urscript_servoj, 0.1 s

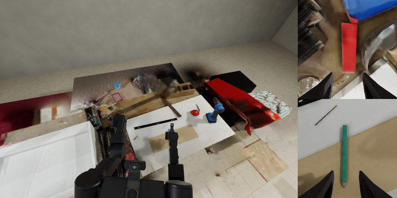R joints -16 7 4 -93 -7 -5 81, 477 -229 81, 46 0 -89, -2 -100 -1, 37. L joints 45 5 11 48 0 69 -76, 555 245 57, 13 4 -99, 95 -28 11, 43. Camera -57 -63 1210, 64 4 -77, 7 -100 1
servoj([-0.2833, 0.1221, 0.0690, -1.6181, -0.1234, -0.0804, 1.4151]) # right
rq_move(160) # right
servoj([0.7897, 0.0896, 0.1924, 0.8455, -0.0076, 1.2042, -1.3341]) # left
rq_move(145) # left

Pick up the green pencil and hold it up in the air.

servoj([-0.2781, 0.1175, 0.0744, -1.6068, -0.1185, -0.0851, 1.4006]) # right
rq_move(162) # right
servoj([0.8230, 0.0696, 0.2064, 0.7863, 0.0097, 1.1865, -1.2884]) # left
rq_move(158) # left
